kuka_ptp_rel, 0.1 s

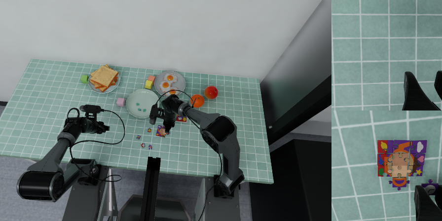R joints 45 115 -77 -1 57 -39, 263 -34 36, 0 -1 -100, 99 -10 0, 18. L joints 3 59 -23 -5 39 7, 194 300 81, 34 0 -94, -1 -100 0, 27. Camera -153 -37 979, 46 3 -89, 9 -100 2

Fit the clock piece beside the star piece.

R: PTP_REL {A1 -0.04, A2 0.00, A3 0.20, A4 0.00, A5 -0.21, A6 -0.04}
R: GRIP(15.3)
L: GRIP(28.2)
